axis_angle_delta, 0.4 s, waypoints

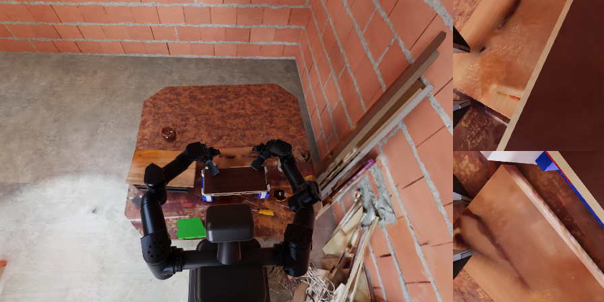R 628 -210 31, 41 18 -90, 51 77 38, 53. L 621 64 34, 41 -26 -88, -30 87 -39, 53. Camera -90 4 1328, 49 -1 -87, -4 -100 -1

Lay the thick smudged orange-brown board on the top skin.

right position: 0.0 1.4 0.0; rotation: 0.79 -0.41 -0.45 0.3; gripper: 5.4
left position: 0.1 -1.3 0.1; rotation: 0.05 -0.38 0.93 0.2; gripper: 5.4
